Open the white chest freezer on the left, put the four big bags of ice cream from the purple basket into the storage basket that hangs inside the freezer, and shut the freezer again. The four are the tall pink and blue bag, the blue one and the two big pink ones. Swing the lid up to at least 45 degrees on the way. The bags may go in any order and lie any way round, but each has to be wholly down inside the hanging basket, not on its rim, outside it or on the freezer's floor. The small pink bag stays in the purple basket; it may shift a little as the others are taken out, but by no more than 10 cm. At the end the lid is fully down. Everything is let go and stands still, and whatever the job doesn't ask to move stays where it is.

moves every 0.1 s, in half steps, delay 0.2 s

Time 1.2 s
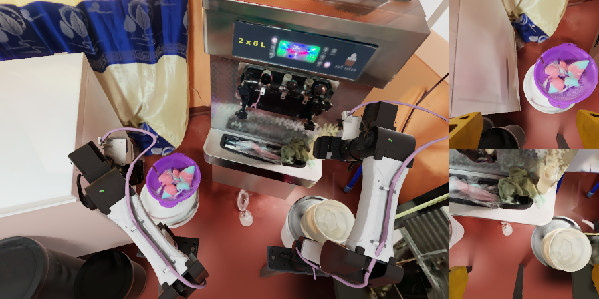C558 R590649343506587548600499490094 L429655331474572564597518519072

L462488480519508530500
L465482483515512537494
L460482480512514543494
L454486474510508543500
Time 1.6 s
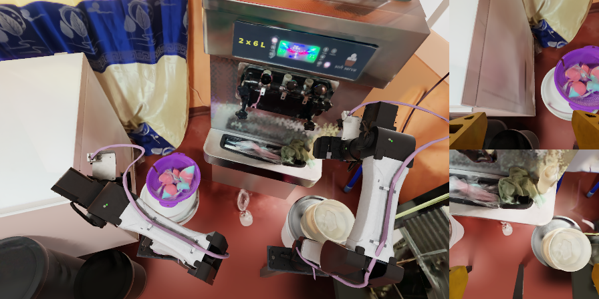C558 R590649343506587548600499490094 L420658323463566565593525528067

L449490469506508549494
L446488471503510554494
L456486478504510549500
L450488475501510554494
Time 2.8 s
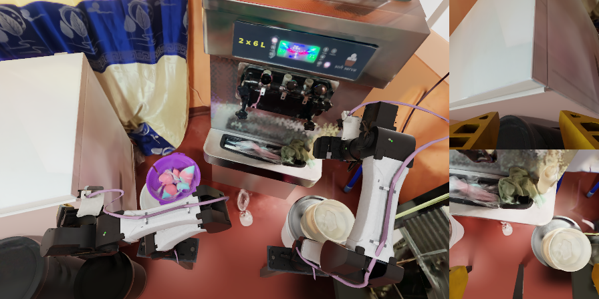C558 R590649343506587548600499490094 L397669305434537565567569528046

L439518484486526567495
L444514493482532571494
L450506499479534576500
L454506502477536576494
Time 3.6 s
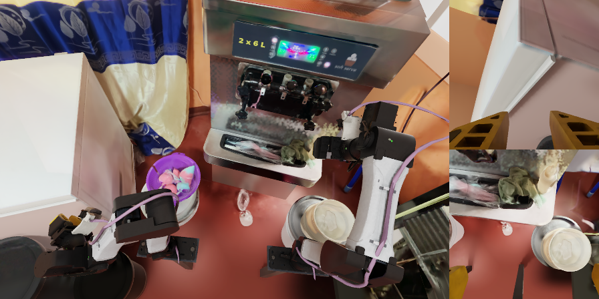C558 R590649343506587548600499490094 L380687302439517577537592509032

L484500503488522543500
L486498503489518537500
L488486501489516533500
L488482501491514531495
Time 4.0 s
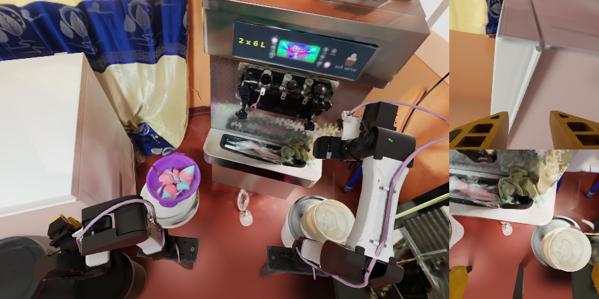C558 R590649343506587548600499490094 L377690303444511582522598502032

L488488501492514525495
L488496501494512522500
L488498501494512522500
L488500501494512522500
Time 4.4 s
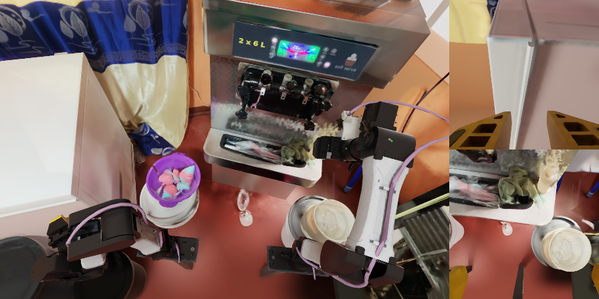C558 R590649343506587548600499490094 L375691303446508584511599497028

L492496501496510518500
L494488501497508516500
L498484502497508512500
L498486502499506508500
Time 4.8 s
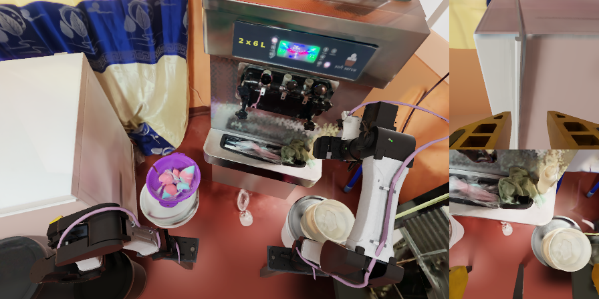C558 R590649343506587548600499490094 L374693302448507585507600495028

L498488500499506506500
L498488500499506506500
L498490500500504504500
L500494502
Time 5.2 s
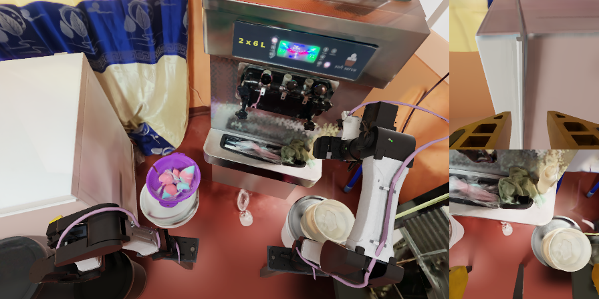C558 R590649343506587548600499490094 L374692302449506586503600494028

hold
hold
hold
L496500522500502500500
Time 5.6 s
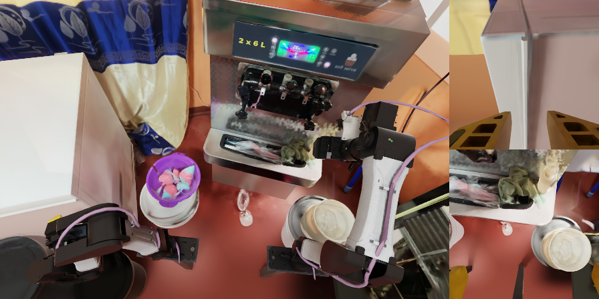C558 R590649343506587548600499490094 L374691303451506587501600494028

L492498543500504500500
L493498560500508500494
L490500561500506498494
L492504545500504496500
L493504534500502496500
L494500520500500498500
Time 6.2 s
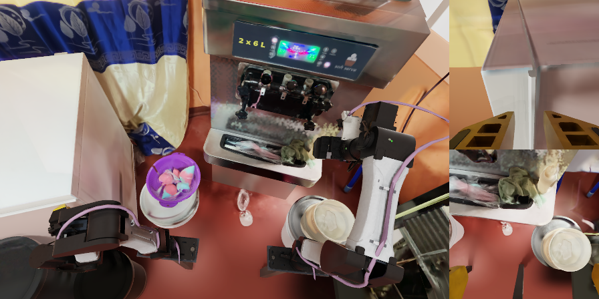C558 R590649343506587548600499490094 L374690313458505591499600494023

L495498516500500498500
L493486509
L491474505
L491454505502498498495
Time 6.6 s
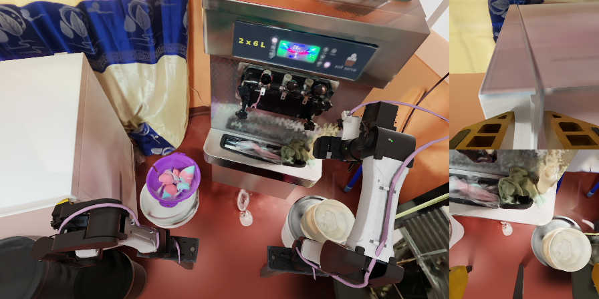C558 R590649343506587548600499490094 L375690316461506592500600494023

L491436507504500500495
L493422507506502505495
L493410507505504507500
L493402509505506509500
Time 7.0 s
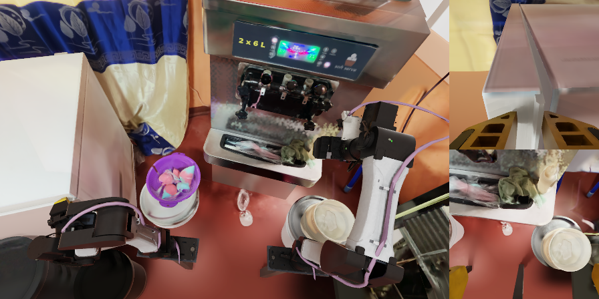C558 R590649343506587548600499490094 L375686317461506592503600495018

L495394510507506509500
L495390510507506509500
L495390510509506509500
L495386512509508511500
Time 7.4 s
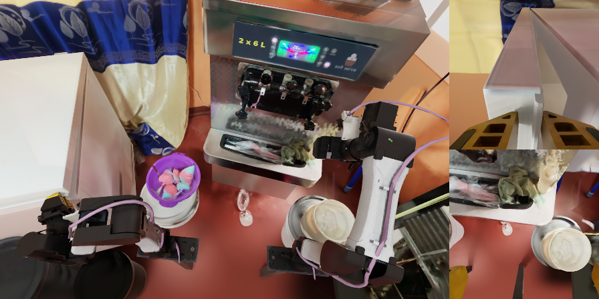C558 R590649343506587548600499490094 L375676317464503593503600498017

L495382514511508513500
L497376516511508517500
L499368516510506521500
L498362518512504525500
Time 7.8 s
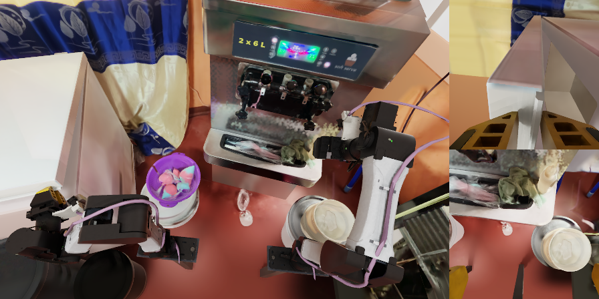C558 R590649343506587548600499490094 L375666318469500595507600503017

L500358520512502525500
L500356520514502527500
L500356522516500528500
L500356522518498528500
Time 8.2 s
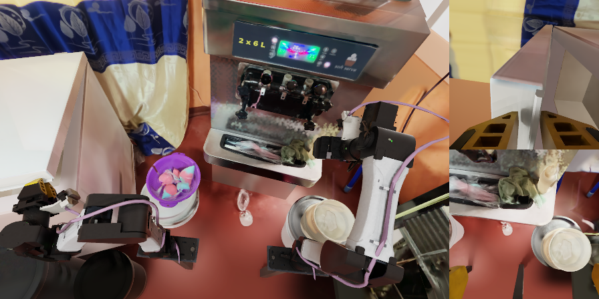C558 R590649343506587548600499490094 L374656320474496597508600506017

L500358522520498526500
L500362522522498524500
L500360522526496524500
L500358526528494527500
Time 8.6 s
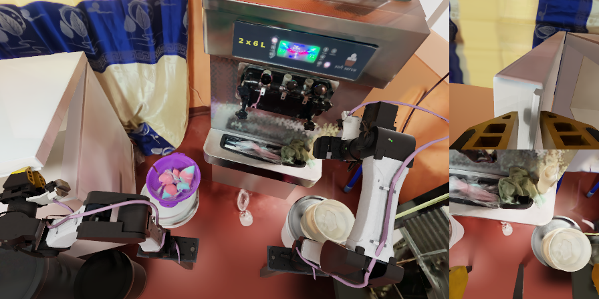C558 R590649343506587548600499490094 L374641323479492597505599510017

L499352528532494527500
L499348530534492527500
L499346532538492525500
L499346534540490524500
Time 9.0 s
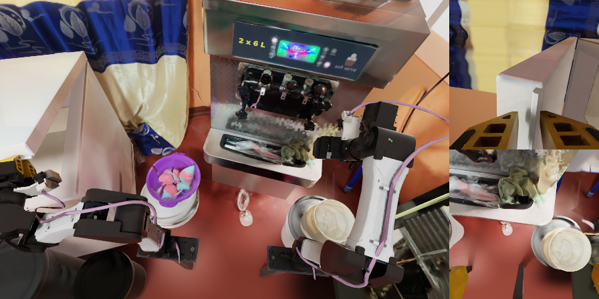C558 R590649343506587548600499490094 L374630325483488598503599513017

L497348536540490522500
L496348540540490520500
L496350542541488518500
L496354546541488516500
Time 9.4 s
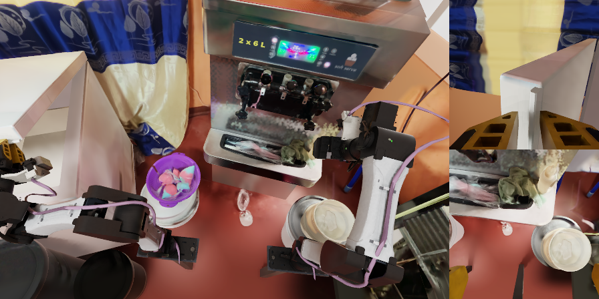C558 R590649343506587548600499490094 L373618330485481597498598519017

L494358548541488516500
L494364550539488516500
L494368550537488513500
L494378550537488511500
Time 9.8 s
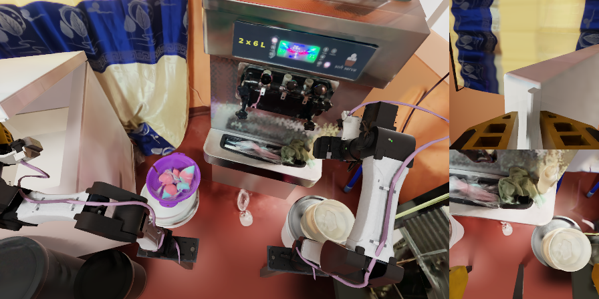C558 R590649343506587548600499490094 L372607335486474596496597526017

L494386550535488509500
L494392550533488509500
L494398550532488507500
L493406552530490505500
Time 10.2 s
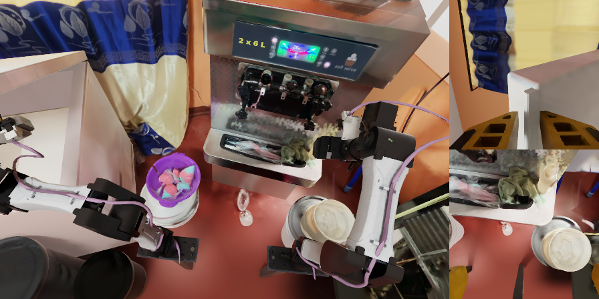C558 R590649343506587548600499490094 L370593342486465593491594534017

L493412552530490505500
L493416552530490503500
L493422552528490503500
L493426554528490501500
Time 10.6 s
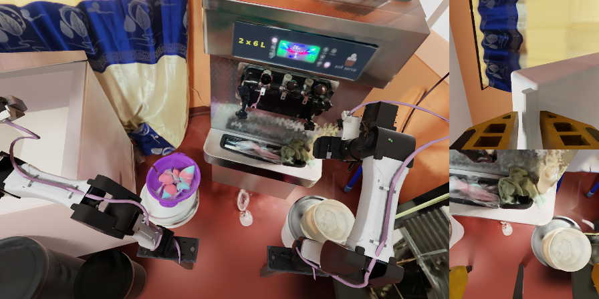C558 R590649343506587548600499490094 L369584348485459590488591540016

L493430554526490498500
L493436554526490496500
L493440554524490496500
L495444554524488496500
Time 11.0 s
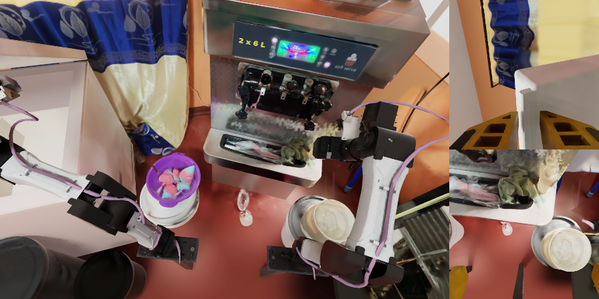C558 R590649343506587548600499490094 L368576354483452586485588546016

L495446556523490494500
L495448556523490494500
L495450556521490494500
L495454554521490494500
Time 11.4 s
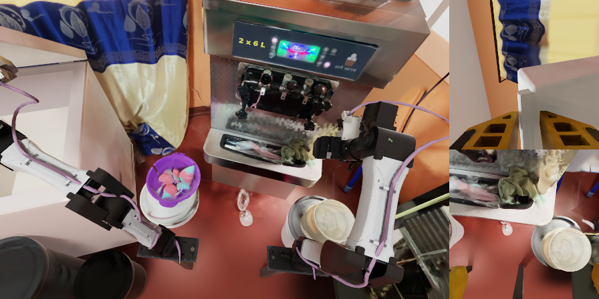C558 R590649343506587548600499490094 L366569359479446582484584551016

L495458554519490492500
L495462554519492492500
L495464554517492491500
L495466554517492491500
